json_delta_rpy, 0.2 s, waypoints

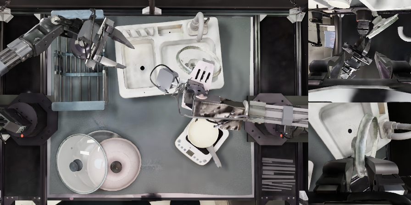R 149 -150 221, 45 -12 -88, 85 -25 47, 15. L 196 71 264, -38 -91 -18, 92 -38 -7, 55. Camera 48 -4 959, 2 -1 -100, 0 -100 1

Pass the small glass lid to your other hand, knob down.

{"right": {"position": {"x": -9.9, "y": 17.6, "z": 25.4}, "rotation": {"roll": 4.6, "pitch": 15.2, "yaw": -13.4}, "grip": 0.00}, "left": {"rotation": {"roll": 0.0, "pitch": -0.1, "yaw": 0.0}, "grip": 1.00}}
